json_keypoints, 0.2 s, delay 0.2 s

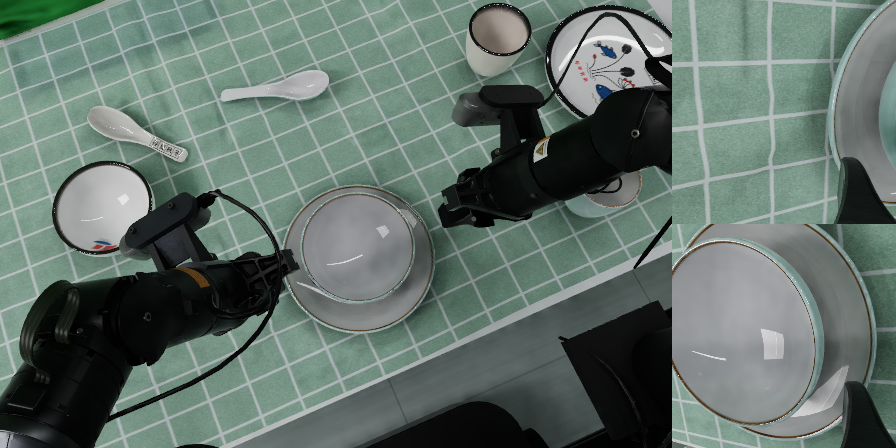R 228 -144 92, 15 43 -89, -7 -89 -44, 23. L 230 79 102, 12 -42 -90, 1 -91 42, 24. Camera 94 54 681, 28 -11 -95, -38 -92 0
{"right": {"points": [210.3, -195.5, 198.9, 230.0, -125.1, 101.4, 226.8, -163.6, 82.4]}, "left": {"points": [215.6, 129.0, 209.7, 230.2, 59.0, 110.8, 229.8, 98.8, 92.3]}}

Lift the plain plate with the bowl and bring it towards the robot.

{"done": true}
